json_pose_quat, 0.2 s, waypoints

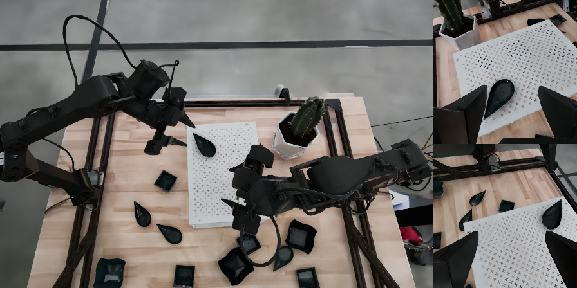R -45 -14 313, 26 68 -68, 96 -28 9, 67. L 101 94 288, -19 -70 -69, -94 33 -8, 50. Camera -191 22 914, 39 -1 -92, -2 -100 0
{"right": {"position": [-0.045, -0.014, 0.313], "rotation": [0.206, -0.723, -0.563, -0.341], "gripper": 0.067}, "left": {"position": [0.101, 0.094, 0.288], "rotation": [0.301, 0.519, -0.757, 0.257], "gripper": 0.050}}

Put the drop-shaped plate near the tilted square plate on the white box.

{"right": {"position": [-0.086, -0.026, 0.339], "rotation": [0.214, -0.687, -0.613, -0.326], "gripper": 0.068}}
